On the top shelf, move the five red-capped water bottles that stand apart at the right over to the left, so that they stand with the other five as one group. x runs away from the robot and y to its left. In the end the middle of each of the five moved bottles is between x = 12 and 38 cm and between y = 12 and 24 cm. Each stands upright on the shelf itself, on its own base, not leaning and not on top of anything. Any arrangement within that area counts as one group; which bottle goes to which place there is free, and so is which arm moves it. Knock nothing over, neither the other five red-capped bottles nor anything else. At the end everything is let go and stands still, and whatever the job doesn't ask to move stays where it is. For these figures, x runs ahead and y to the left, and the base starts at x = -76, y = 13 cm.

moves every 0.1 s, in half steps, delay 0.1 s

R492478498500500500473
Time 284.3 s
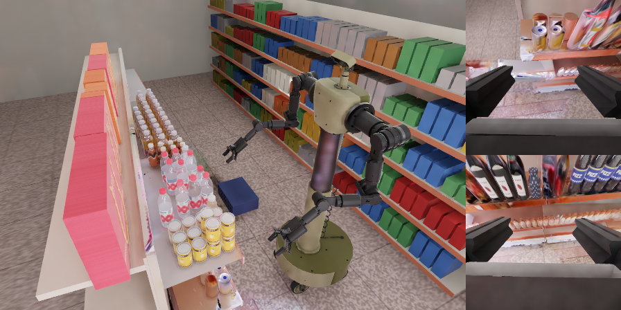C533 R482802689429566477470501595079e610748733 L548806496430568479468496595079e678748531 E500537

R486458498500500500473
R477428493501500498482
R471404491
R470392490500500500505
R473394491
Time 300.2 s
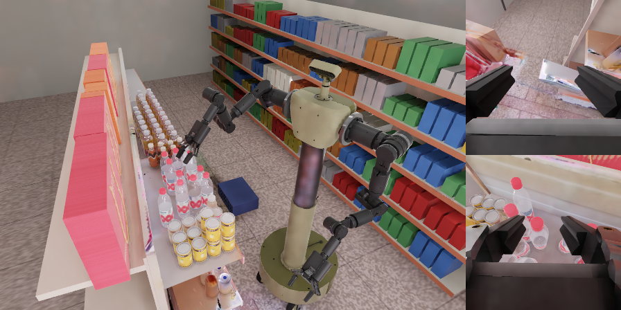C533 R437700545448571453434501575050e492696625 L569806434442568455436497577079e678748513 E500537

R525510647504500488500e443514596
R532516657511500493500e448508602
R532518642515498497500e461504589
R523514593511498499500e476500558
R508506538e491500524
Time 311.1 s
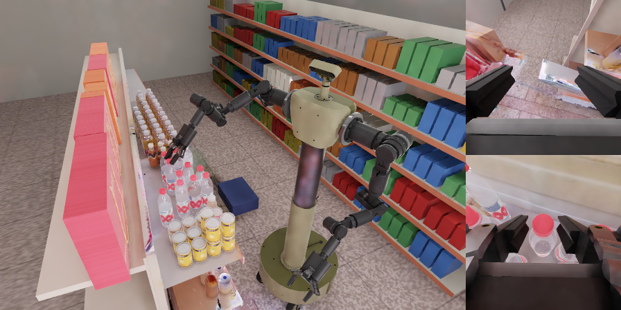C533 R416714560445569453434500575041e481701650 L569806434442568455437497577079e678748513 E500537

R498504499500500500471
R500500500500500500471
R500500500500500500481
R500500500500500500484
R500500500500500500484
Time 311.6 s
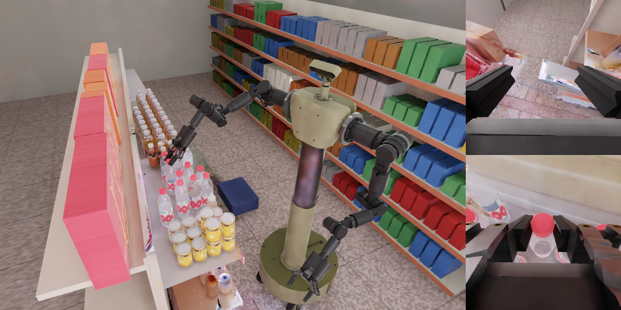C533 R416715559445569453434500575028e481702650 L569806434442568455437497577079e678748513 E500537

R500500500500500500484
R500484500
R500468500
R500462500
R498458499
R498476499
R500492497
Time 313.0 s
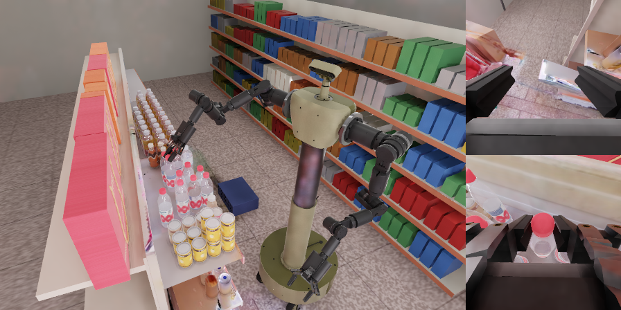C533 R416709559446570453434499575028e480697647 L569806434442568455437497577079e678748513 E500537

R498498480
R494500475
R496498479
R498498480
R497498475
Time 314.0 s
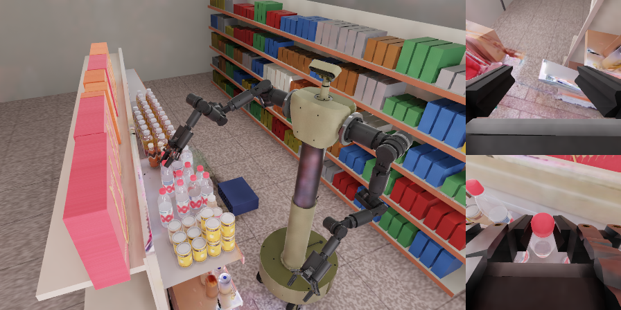C533 R414709546446570453434500575028e482692637 L569806434442568455437497577079e678748513 E500537

R496498473
R498498478
R498498480
R496498476
R496498479
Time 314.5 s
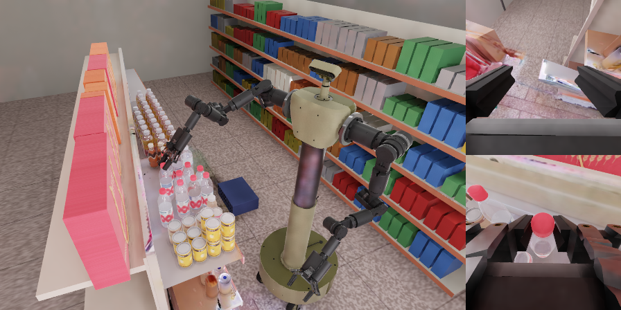C533 R413709541446570453434499575028e483690633 L569806434442568455437497577079e678748513 E500537

R496498479
R497498475
R499498479
R499498479
R494498475
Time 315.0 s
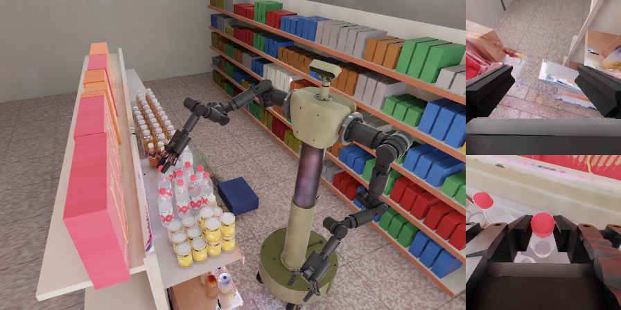C533 R412709535446570453434500575028e485687628 L569806434442568455437497577079e678748513 E500537

R496496479
R498498480
R497502475
R496500479
R498502480
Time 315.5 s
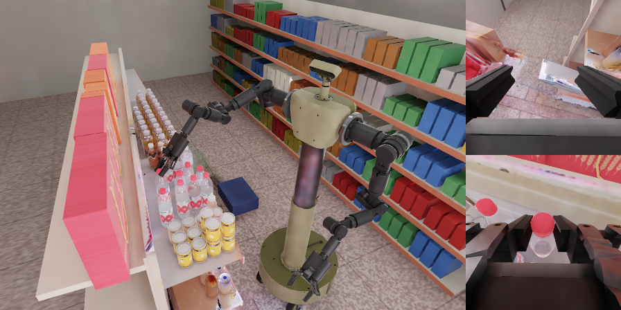C533 R411709529446570453434500576028e487683624 L569806434442568455437497577079e678748513 E500537

R498510478
R499508482
R499512489
R498520490
R499518494
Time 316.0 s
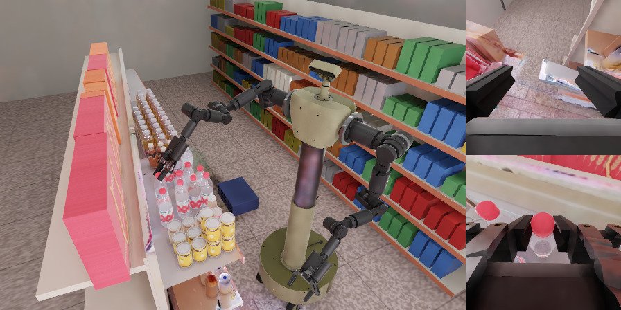C533 R410711525446569453434500576028e489681621 L569806434442568455437497577079e678748513 E500537

R500514500
R500512500
R500512500
R501510498
R500506500500500500514
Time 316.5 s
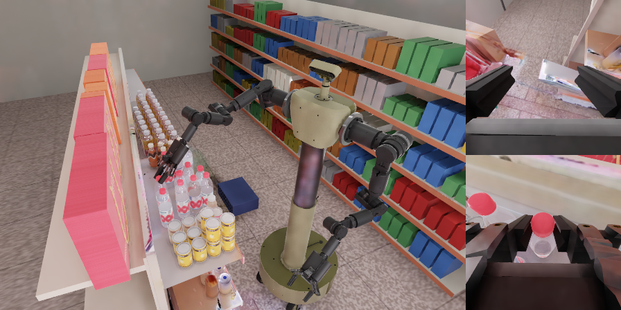C533 R411716524446569453434499575028e490683621 L569806434442568455437497577079e678748513 E500537

R500502500500500500514
R500500500500500500512
hold
hold
hold
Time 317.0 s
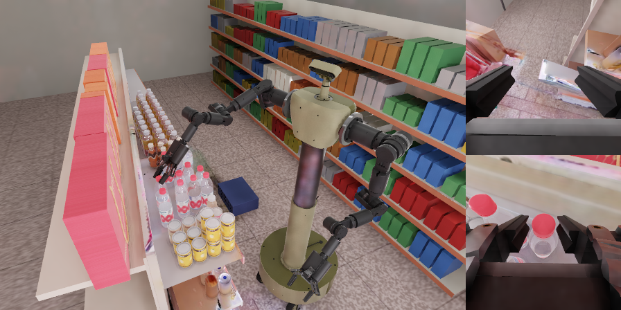C533 R411715523445569452434499575040e490684621 L569806434442568455437497577079e678748513 E500537

hold
R508472506500500500511
R514444514500500500511
R510428529500500500508
R505424542
R501458527
R499492507
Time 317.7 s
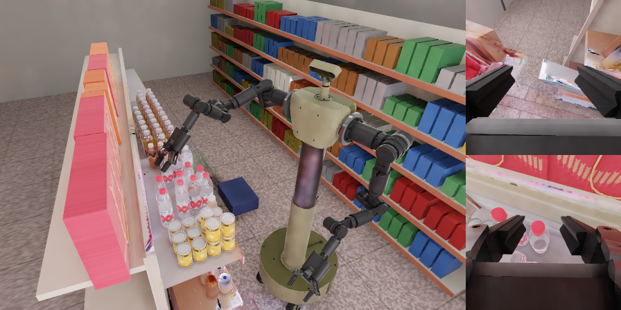C533 R413701530445569453434499575050e487680623 L569806434442568455437497577079e678748513 E500537

hold
hold
hold
R497500510498500499500e495504506
R487504538497502495500e483518527
R477508576495504493500e472532554
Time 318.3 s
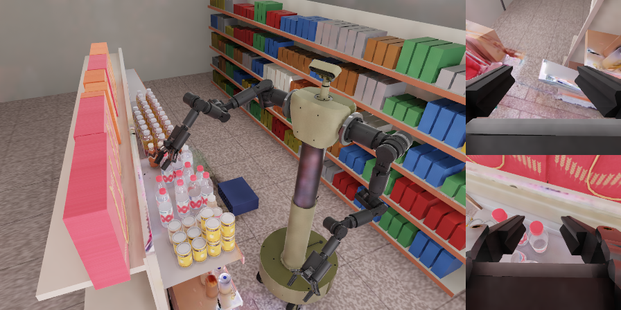C533 R412700532446569452434501575050e485681627 L569806434442568455437497577079e678748513 E500537

R473510610495504493500e464546579
R480510630497502495500e463550596
R491512642e470550607
R502512638503500503500e477542608
R510512624509498505500e485532598
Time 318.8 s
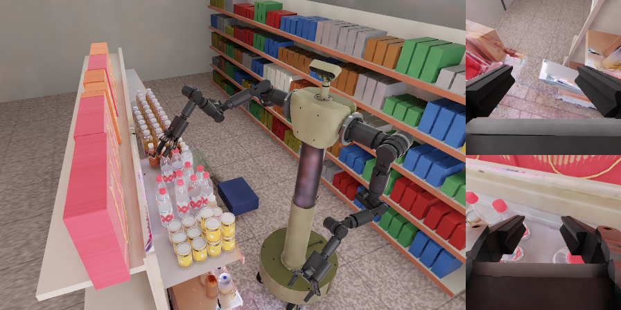C533 R409702562448570451435506576050e477692647 L569806434442568455436497577079e678748513 E500537

R516508598511496506500e491518575
R512506558506498505500e495510547
R505504522e499504520
R501500506
hold
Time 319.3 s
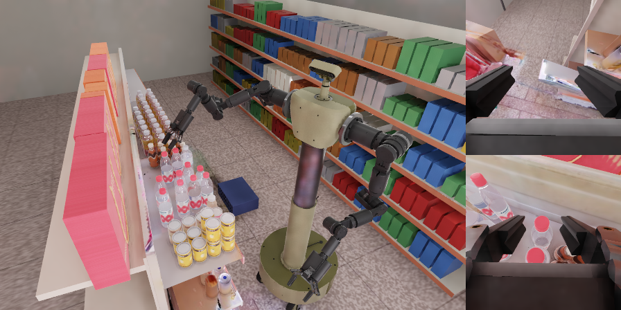C533 R411704581446570454434499575050e476696663 L569806434442568455437497577079e678748513 E500537

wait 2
R495510496
R492520491
R490524490
R492524491
R492524491
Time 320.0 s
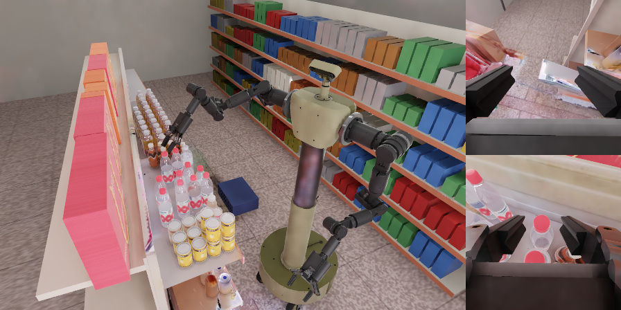C533 R410708580446570454434499575050e476698663 L569806434442568455437497577079e678748513 E500537

R492524491
R492522494500500500492
R492520494500500500492
R494518495500500500494
R495516493
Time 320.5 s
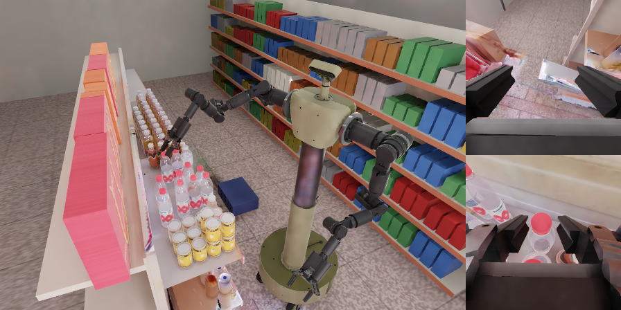C533 R407714578446570454434499575041e478701663 L569806434442568455437497577079e678748513 E500537

R497508497
R500502500500500500471
R500500500500500500471
R500500500500500500481
R500500500500500500484
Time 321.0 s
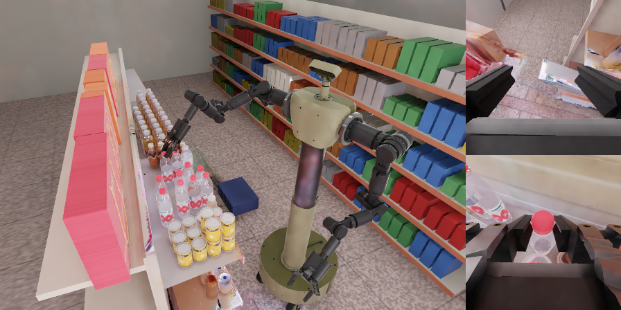C533 R407715577446570454434500575029e478702662 L569806434442568455437497577079e678748513 E500537

R500500500500500500484
R500500500500500500484
R500484500
R500468500
R500462500
R498458499
R498476499
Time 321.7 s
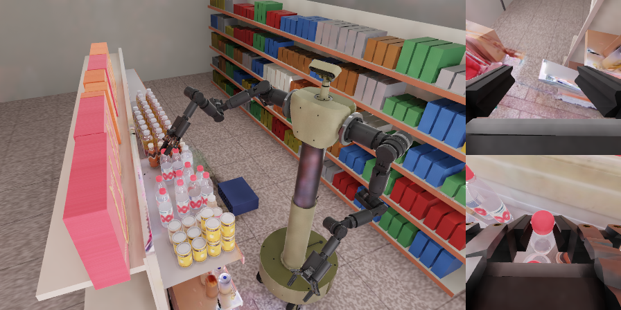C533 R407712577447571454434500575029e477699661 L569806434442568455437497577079e678748513 E500537

R500492497
hold
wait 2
R497498488
R496498476
R497498482
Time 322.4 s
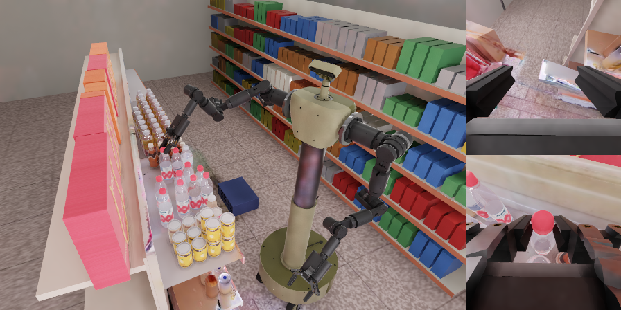C533 R407709576447571454435499576029e476697659 L569806434442568455437497577079e678748513 E500537

R495498481
R494498475
R496498479
R496500479
R494498475
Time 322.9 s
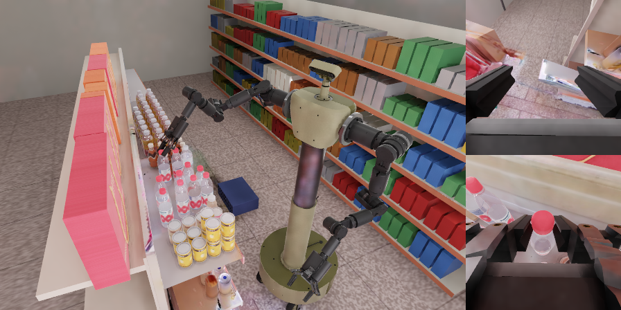C533 R406709570447571454434500575029e477695655 L569806434442568455437497577079e678748513 E500537

R498498480
R496498479
R494500475
R496498479
R498498480
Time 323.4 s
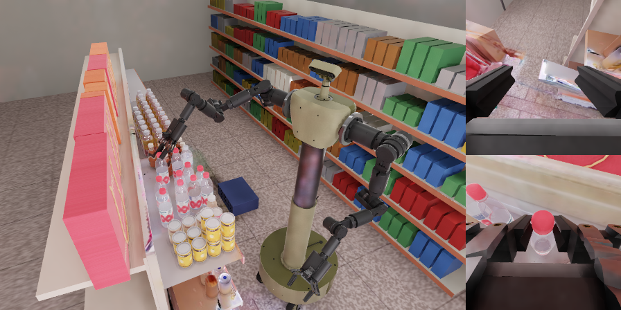C533 R404709564447571454434500576029e477693649 L569806434442568455437497577079e678748513 E500537

R494498475
R496498479
R498498480
R494498475
R496498479
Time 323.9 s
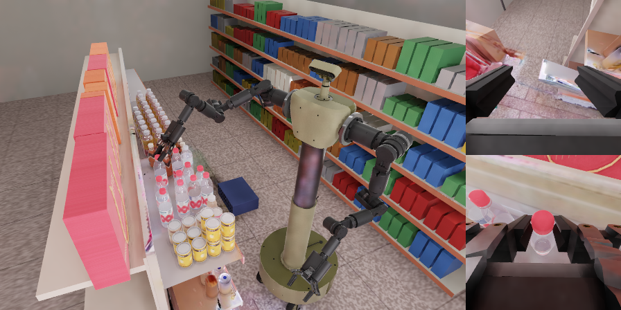C533 R403709559447571454435500576029e478691645 L569806434442568455437497577079e678748513 E500537

R496498479
R494498475
R497498482
R498498480
R494500475
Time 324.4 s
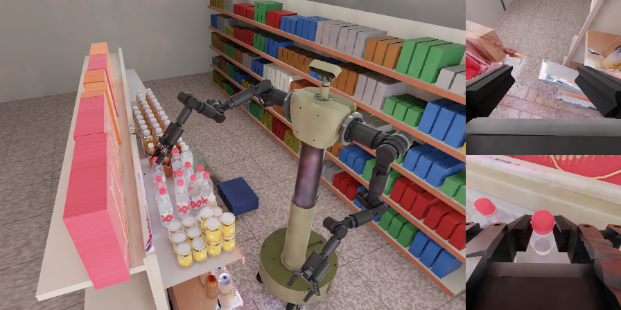C533 R402709553447571454434500575029e479689640 L569806434442568455437497577079e678748513 E500537

R496498479
R498498480
R496498473
R496498479
R498498480
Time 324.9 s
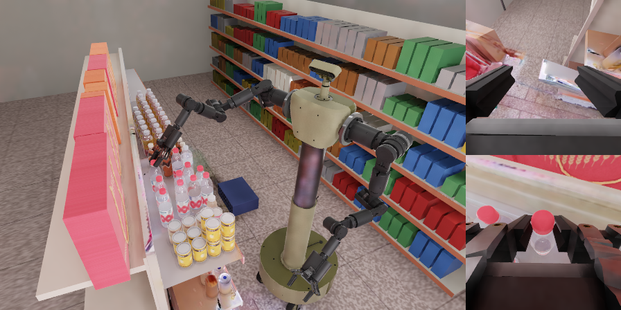C533 R401709547447571454435500576029e481686635 L569806434442568455437497577079e678748513 E500537

R496502476
R496500479
R497504482
R495510478
R497508482
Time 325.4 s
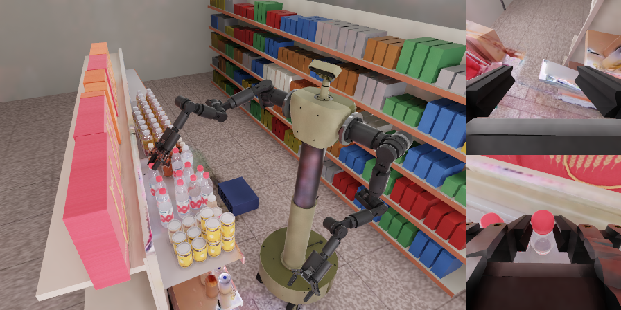C533 R399710542447571454435500576029e482683631 L569806434442568455437497577079e678748513 E500537

R499512489
R499522492
R499518494
R501512498
R500512500
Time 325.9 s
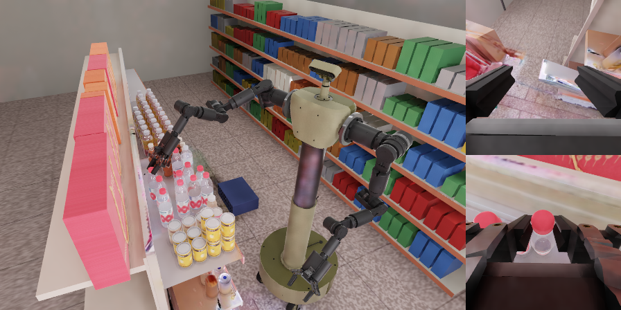C533 R399714539447571454434500576029e483683630 L569806434442568455437497577079e678748513 E500537

R500512500
R500510500
R500506500500500500514
R500504500501500498514
R500500500500500500512
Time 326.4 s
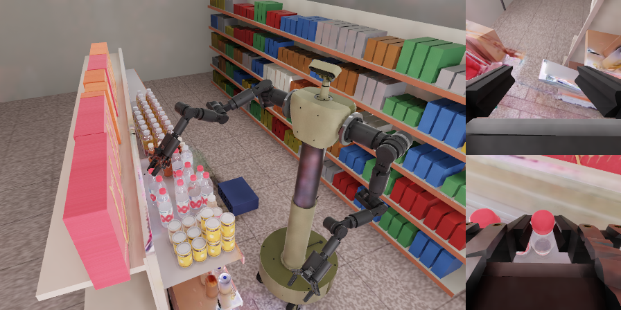C533 R399716539446570454434499575030e484685630 L569806434442568455437497577079e678748513 E500537

hold
hold
hold
hold
R508472506500500500511
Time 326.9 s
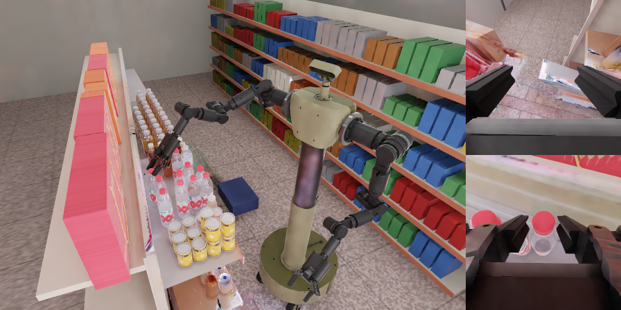C533 R399715539446570453434499575041e483685630 L569806434442568455437497577079e678748513 E500537

R516442513500500500511
R520428526500500500508
R523426539
R511458527
R502490507
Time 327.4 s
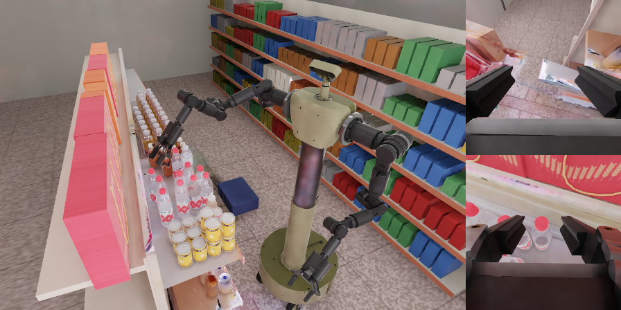C533 R403701544446570453434499575050e481681632 L569806434442568455437497577079e678748513 E500537

hold
hold
hold
R501500506e499502504
R504500521497502497500e495512516
R508498538492502494500e489526532
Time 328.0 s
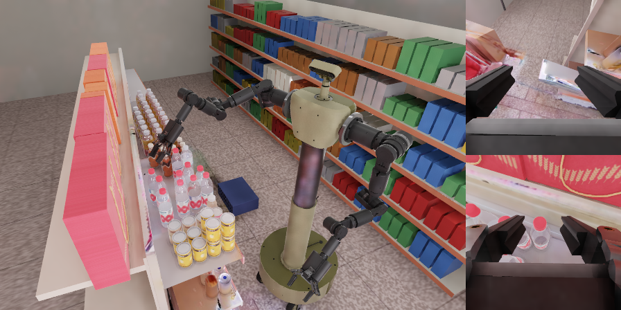C533 R404700546446570453434500575050e480682634 L569806434442568455437497577079e678748513 E500537

R513496557492502494500e486536546
R522498574492502494500e486542558
R531500586493502497500e488546570
R539504595e490546576
R546510599502500501500e492540576
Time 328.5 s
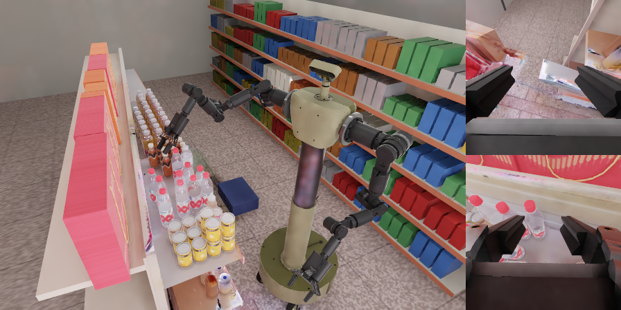C533 R410699564449569449435508576050e477692648 L569806434442568455436497577079e678748513 E500537

R550514594506498502500e497534574
R551518587509498505500e499528568
R545520575511498506500e502522558
R536518557509498505500e500514544
R522512536506498502500e501508527
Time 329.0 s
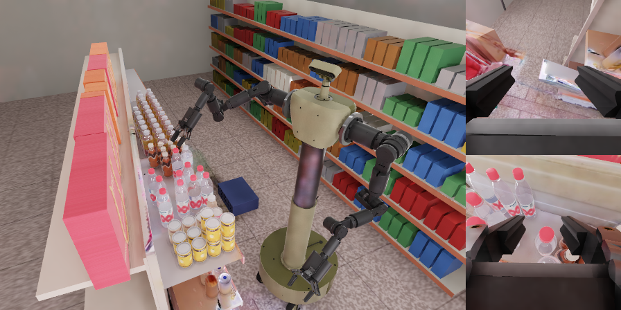C533 R423703586447570452434501575050e476700665 L569806434442568455436497577079e678748513 E500537

R507504513e501502508
hold
hold
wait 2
R495510496
R491522492
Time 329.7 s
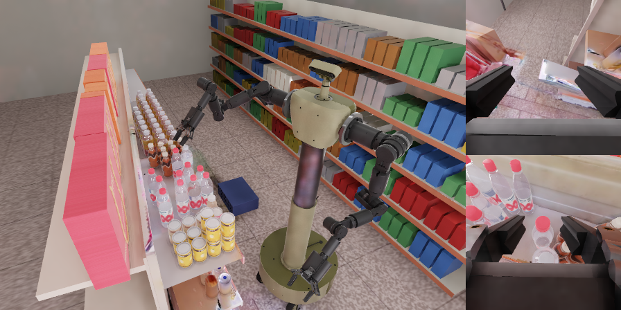C533 R425704589447571453434500575050e477701668 L569806434442568455437497577079e678748513 E500537

R492524491
R492522491
R491524492
R491524492
R492522494500500500491e503504513
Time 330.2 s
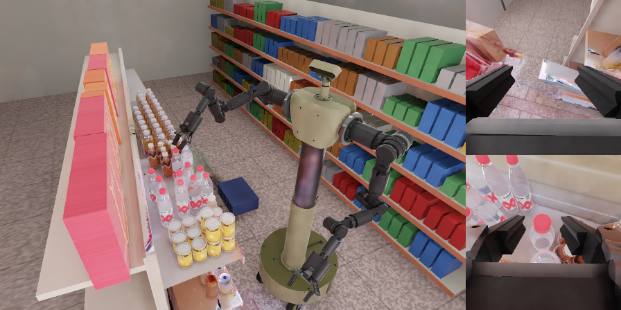C533 R422711587447571453434500575050e479705669 L569806434442568455437497577079e678748513 E500537

R492518494500500500491e500500513
R494516495502500501493
R494516495
R497510497
R500502500500500500472
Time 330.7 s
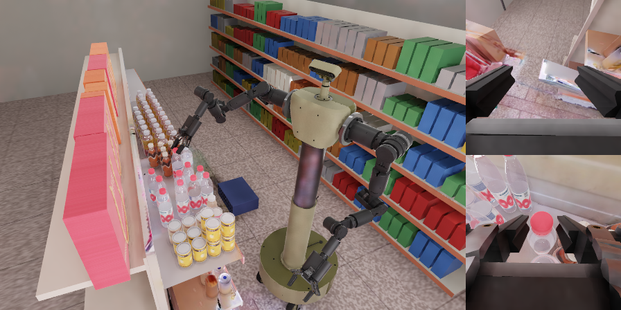C533 R420715586447571454434499575040e479706671 L569806434442568455437497577079e678748513 E500537

R500500500500500500472
R498500499500500500481
R500498500500500500484
R500498500500500500484
R500500500500500500484
R500484500
R500466500
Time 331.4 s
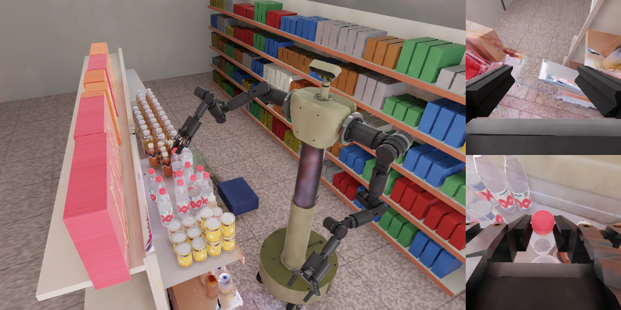C533 R421716586447571454434499575029e479706670 L569806434442568455437497577079e678748513 E500537

R500460500
R498460499
R500476497e490478502
R500492497e495490506
hold
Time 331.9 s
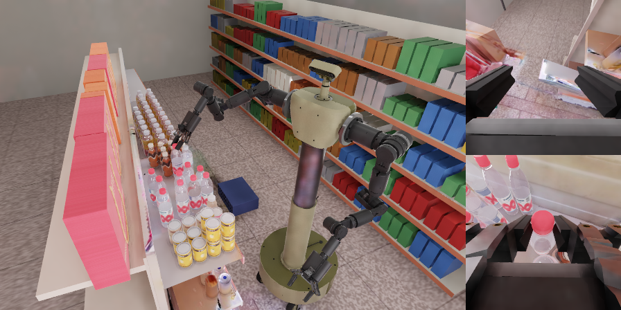C533 R421709586447572454434499575029e477701668 L569806434442568455437497577079e678748513 E500537

hold
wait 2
R499498489
R498498478
R498498480
R499498479
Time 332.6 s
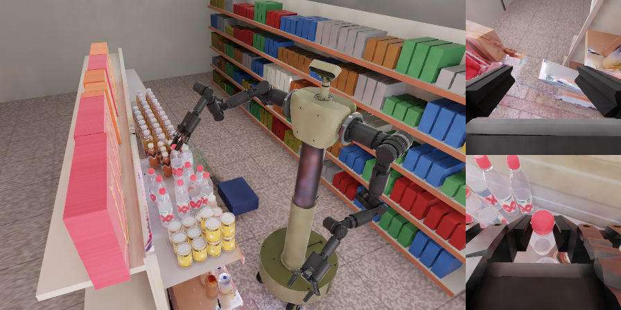C533 R420709583447572454434499575029e477700667 L569806434442568455437497577079e678748513 E500537

R497500475
R499500482
R501498480
R499498473
R498498480
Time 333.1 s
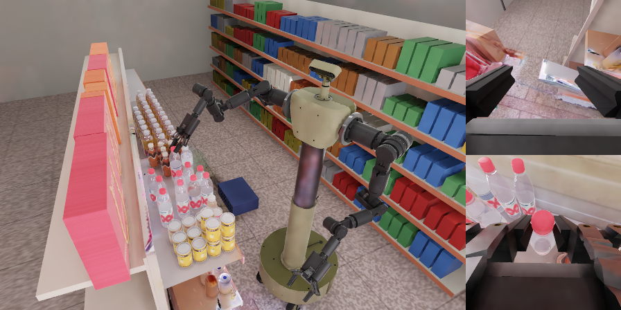C533 R420709578447572454434499575029e477700662 L569806434442568455437497577079e678748513 E500537

R498498480
R497500475
R498498480e498490493
R498498480e499490492
R499498476
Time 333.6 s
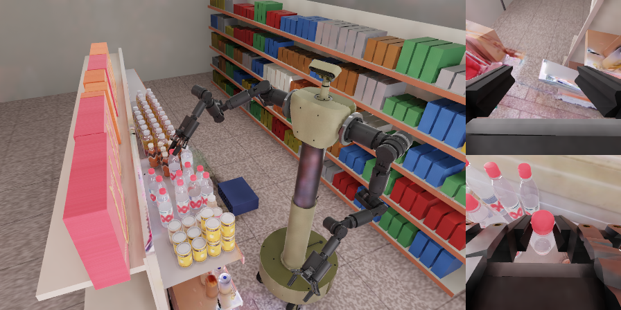C533 R419709572447571454434499575029e477698658 L569806434442568455437497577079e678748513 E500537

R499498482
R499500479
R497500475
R499498479
R498498480
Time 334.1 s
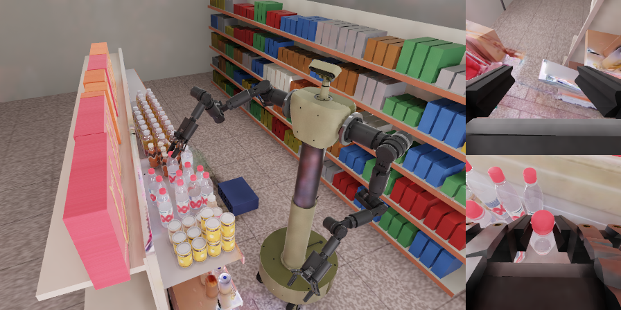C533 R419709566447572454434499575029e478697653 L569806434442568455437497577079e678748513 E500537

R497498475
R499498482
R499498482
R497500475
R499498479
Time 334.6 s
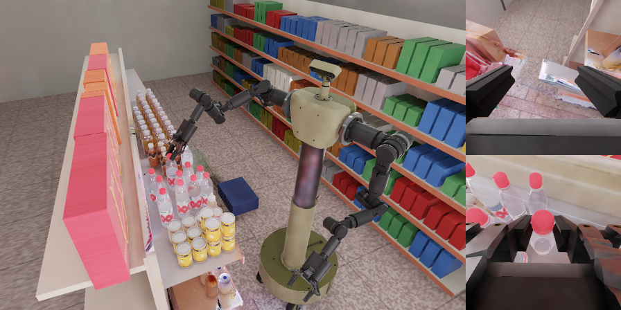C533 R418709562447572454434499575029e479696649 L569806434442568455437497577079e678748513 E500537

R499498479
R497498475
R499498482
R499498482
R498500473
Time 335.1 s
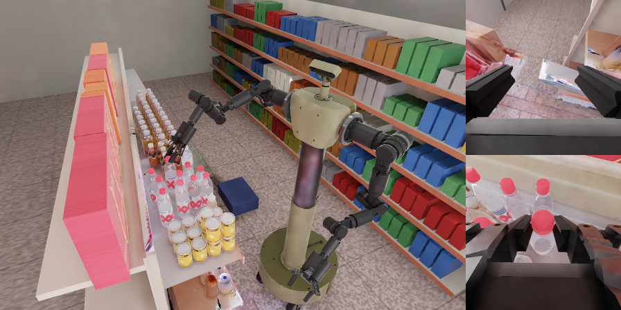C533 R417709555447571454434499575029e480694644 L569806434442568455437497577079e678748513 E500537

R499498479
R499500482
R497502475
R499500479
R499504482
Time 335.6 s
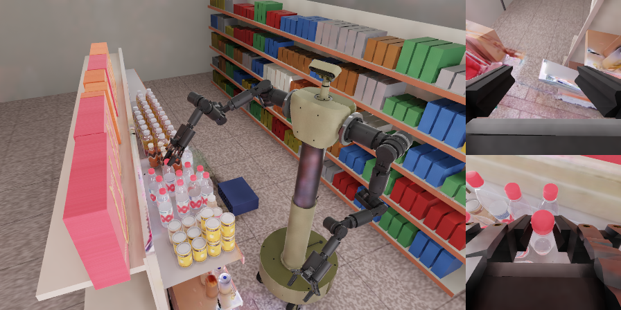C533 R417709549447571454434499575029e481693639 L569806434442568455437497577079e678748513 E500537

R499512479
R500508484
R500514490
R499522492
R499518494
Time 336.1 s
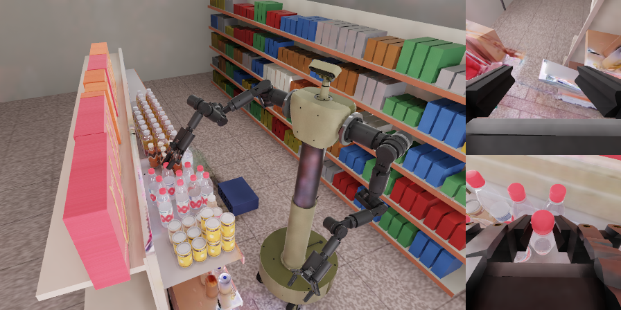C533 R417712545447571454434499575029e482693637 L569806434442568455437497577079e678748513 E500537

R500512497
R501512498
R502512501
R500512500
R500506500500500500514
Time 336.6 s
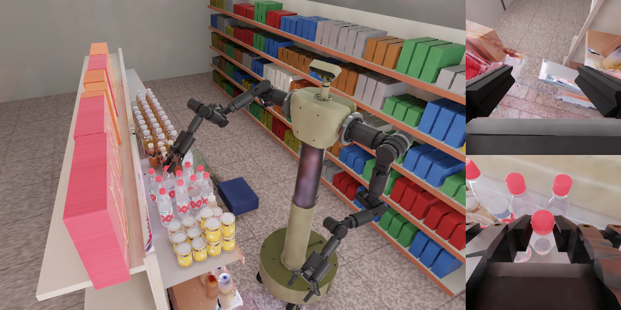C533 R417716545447571454434499575029e483695637 L569806434442568455437497577079e678748513 E500537

R500502500500500500514
R500502500500500500512
hold
hold
hold
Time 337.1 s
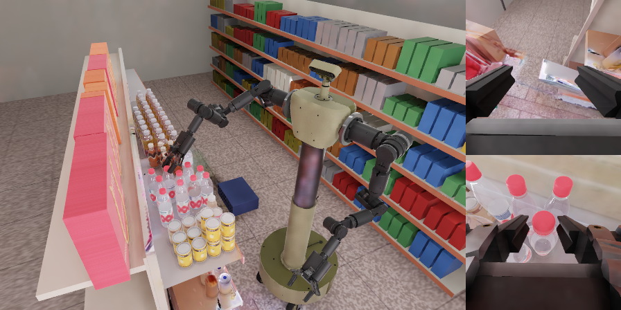C533 R417716544447571453433499575040e483695637 L569806434442568455437497577079e678748513 E500537

hold
R508470506500502500511
R516442513500500500511
R511428512500500500508
R507424508
R504454501
R501488498
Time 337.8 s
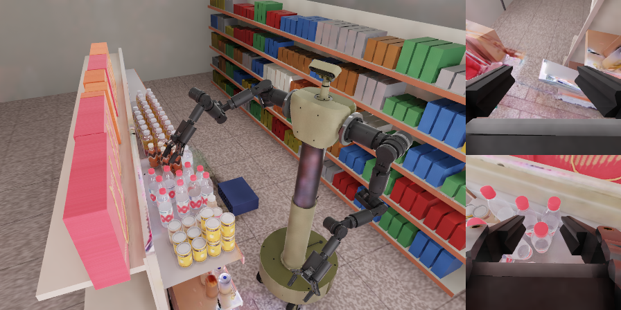C533 R418701547446571454435499576050e481688636 L569806434442568455437497577079e678748513 E500537

hold
hold
hold
R511490509500500500527
R522480518500500500527
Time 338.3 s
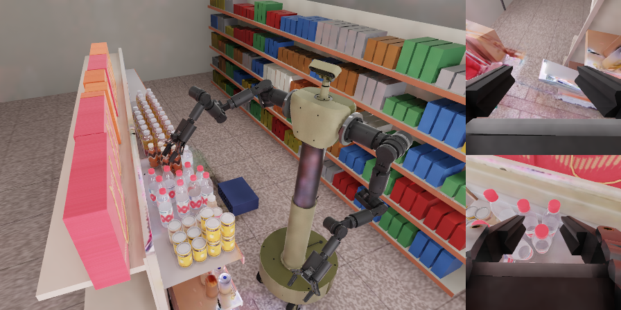C533 R419700547446571454434499575053e481687636 L569806434442568455437497577079e678748513 E500537

R536462532500500500519
R547448543500500500505
R552444547
R554444548
R549448545
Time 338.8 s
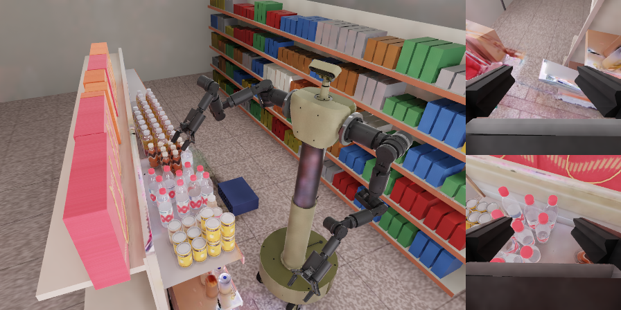C533 R431689557446571454434499575076e479684638 L569806434442568455436497577079e678748513 E500537

R544452538
R531466528
R519478518
R509490508
hold
